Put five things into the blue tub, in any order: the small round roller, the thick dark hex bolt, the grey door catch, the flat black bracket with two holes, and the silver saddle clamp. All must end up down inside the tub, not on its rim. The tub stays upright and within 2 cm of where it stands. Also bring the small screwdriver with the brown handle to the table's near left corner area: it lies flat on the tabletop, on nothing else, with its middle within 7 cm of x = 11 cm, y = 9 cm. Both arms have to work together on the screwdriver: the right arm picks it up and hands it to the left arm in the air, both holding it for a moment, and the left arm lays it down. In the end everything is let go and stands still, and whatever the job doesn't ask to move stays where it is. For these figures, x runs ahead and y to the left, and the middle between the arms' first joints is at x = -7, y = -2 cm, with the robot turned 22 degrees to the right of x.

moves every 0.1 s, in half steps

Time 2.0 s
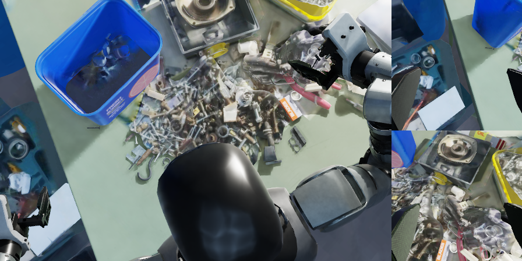C578 R547706333439558554568505573082e579701277 L423710269493559580599495512082e448707214

L521500512495516505468
L542500522489530509468
L558500531486542513481
L562500532488544513500
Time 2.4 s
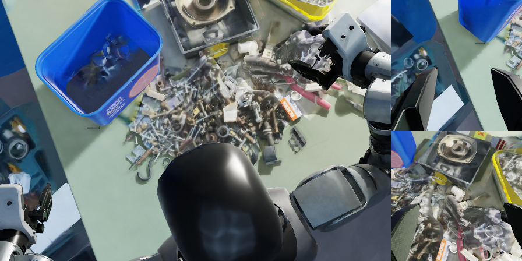C578 R547706333439558554568505573082e579701277 L430710272503564577600500496051e446705214

L564500532486544513500
L564500530486544513500e471464508
L564502530486544513500e468460512
L569504530485546508500
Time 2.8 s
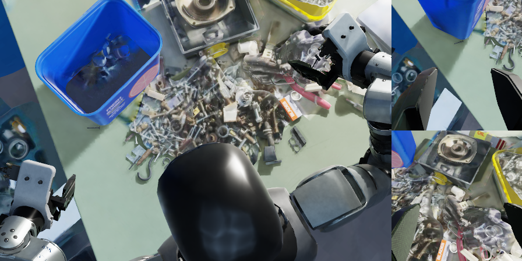C578 R547706333439558554568505573082e579701277 L440710278518571569595506469051e441699217

L568504531487546511500
L569508528484544512500
L570514524482542512500
L571516522482542512500
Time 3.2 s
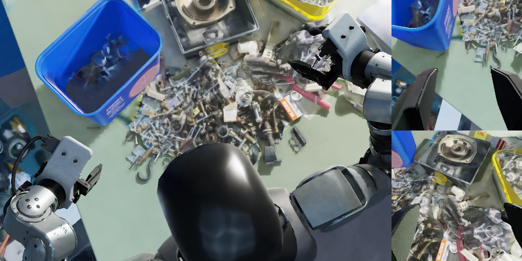C578 R547706333439558554568505573082e579701277 L452710284529577557582511443051e436694226

L574522519480542511500
L574524517480542511500
L577528513480540511500e493470577
L580532512481538509500e500472581
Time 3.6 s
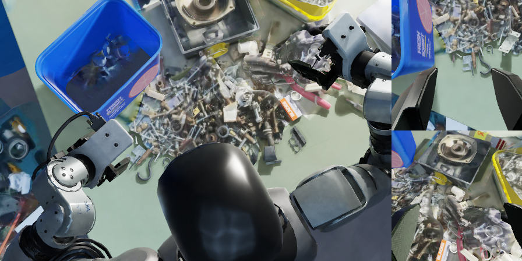C578 R547706333439558554568505573082e579701277 L466712288535583542563512423051e434689239

L559528504484526506500
L557528504484522506500
L562528507485524508500
L571524507486526506500
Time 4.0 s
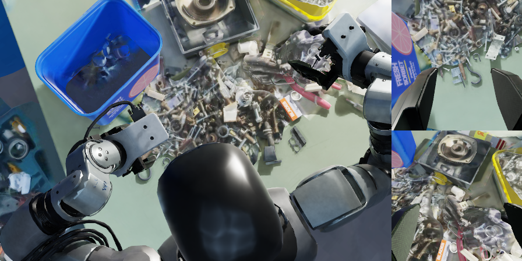C578 R547706333439558554568505573082e579701277 L476715290537587532550510414051e435685250

L568532502486522506500
L570532503488520507500
L574532502490522506500
L551522502493514504500
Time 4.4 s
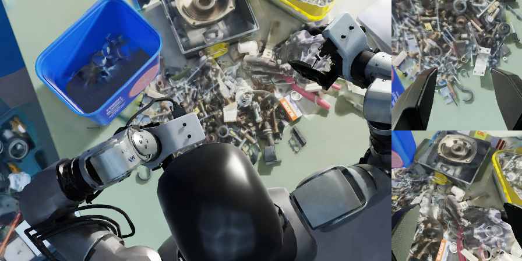C578 R547706333439558554568505573082e579701277 L490722290537591518535504406051e443685264

L547522503496510505500
L557524505498510506500e542502543
L572530502496514505500
L549522503499508504500
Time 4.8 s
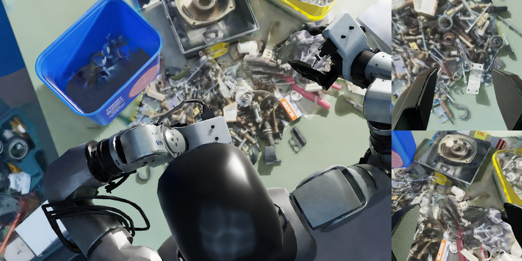C578 R547706333439558554568505573082e579701277 L500727290536592513527503404051e450686271

L549522503499506502500
L555526503499506502500e540496528
L573532498499508502500e553496533
L549524501
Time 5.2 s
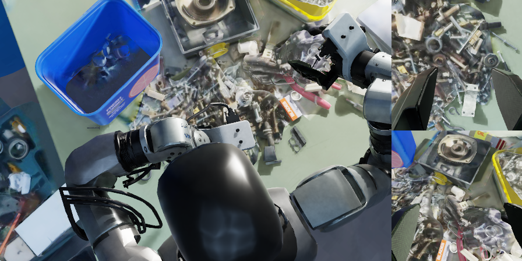C578 R547706333439558554568505573082e579701277 L510733289535593510523502403051e458688276

L552526498499504502500
L558528502499506502500
L570532501499508502500e561494521
L548524507e543484516
